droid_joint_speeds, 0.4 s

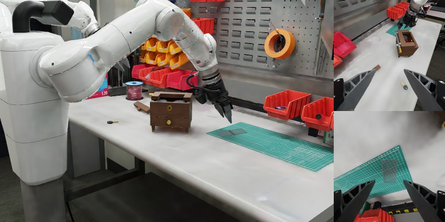R joints 31 -82 -64 -60 20 -23 50, 635 -206 72, 33 -19 -92, 51 86 0, 69. L joints 109 37 -103 -89 -87 19 -55, 493 238 222, 35 -57 -74, -86 -52 0, 68. Camera -434 -978 471, 67 69 -28, 72 -70 0

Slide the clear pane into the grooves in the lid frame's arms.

[-0.17, -0.03, -0.02, 0.11, -0.07, 0.04, -0.09, 0.16, 0.00, 0.00, 0.00, 0.00, 0.00, 0.00, 0.00, 0.20]
